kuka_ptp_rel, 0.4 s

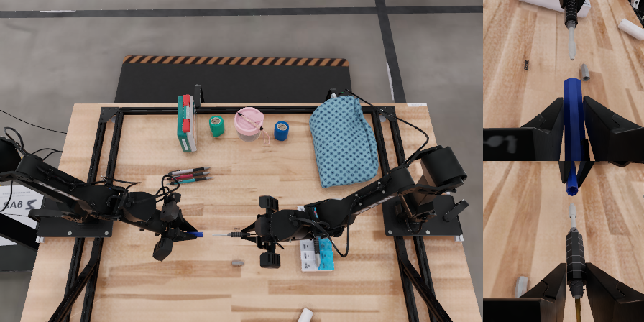R joints 16 103 51 17 15 5, -77 4 105, 5 82 -57, 100 0 8, 13. L joints -14 70 14 24 -1 -21, -74 148 98, -18 -83 -53, -95 2 30, 13. Camera -305 5 1044, 43 1 -90, 0 -100 -1

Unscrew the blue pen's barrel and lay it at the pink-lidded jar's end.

R: PTP_REL {A1 0.15, A2 -0.80, A3 -1.02, A4 0.24, A5 0.12, A6 0.09}
R: GRIP(10.8)
L: GRIP(0.0)
